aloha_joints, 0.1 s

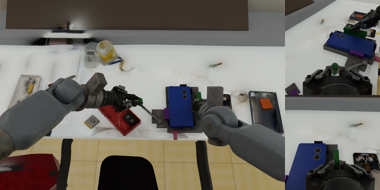R joints 2 52 -57 79 100 -15 42, 690 -193 41, 70 0 -72, 0 -100 0, 12. L joints -13 -62 75 -52 -67 3 36, 673 29 59, 31 -72 -62, -92 -39 0, 17. Camera 113 15 965, 54 0 -84, 1 -100 0
[-0.234, -1.075, 1.302, -0.901, -1.178, 0.045, 0.632, 0.17, 0.029, 0.905, -1.000, 1.373, 1.745, -0.254, 0.738, 0.12]

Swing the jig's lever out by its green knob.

[-0.210, -0.959, 1.260, -1.056, -1.123, 0.064, 0.591, 0.00, 0.029, 0.905, -1.000, 1.373, 1.745, -0.254, 0.738, 0.00]
